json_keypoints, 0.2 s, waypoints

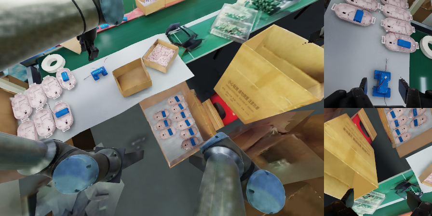R 374 -368 436, 49 0 -87, 2 100 1, 88. L 523 429 210, -14 51 -85, 71 65 27, 56. Camera 110 5 646, 32 5 -95, 7 -100 -3
{"right": {"points": [315.8, -367.2, 541.1, 373.1, -421.5, 435.9, 375.5, -313.9, 436.7]}, "left": {"points": [539.5, 368.0, 311.5, 549.7, 454.0, 220.2, 495.6, 404.6, 199.3]}}

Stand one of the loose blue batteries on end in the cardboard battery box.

{"left": {"points": [610.8, 376.8, 215.8, 601.7, 471.3, 133.2, 537.9, 431.0, 128.8]}}
